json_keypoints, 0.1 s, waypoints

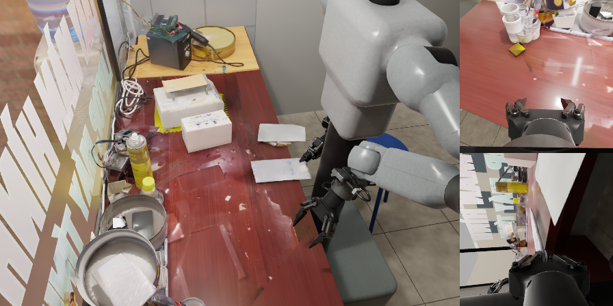R 97 -75 11, 86 49 -16, -14 -9 -99, 11. L 227 289 108, 55 15 -82, 26 -97 -1, 81. Camera 538 817 1006, -13 -70 -70, -98 19 0
{"right": {"points": [-5.5, -133.8, 31.1, 99.4, -73.8, 26.5, 95.1, -76.4, -3.8]}, "left": {"points": [160.9, 270.8, 206.0, 240.3, 240.4, 107.3, 213.7, 338.1, 107.8]}}

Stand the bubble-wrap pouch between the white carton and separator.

{"right": {"points": [-6.0, -138.4, 48.8, 98.0, -78.4, 39.7, 95.3, -80.0, 20.0]}, "left": {"points": [160.9, 271.1, 206.1, 240.0, 240.9, 107.5, 213.8, 337.4, 107.6]}}
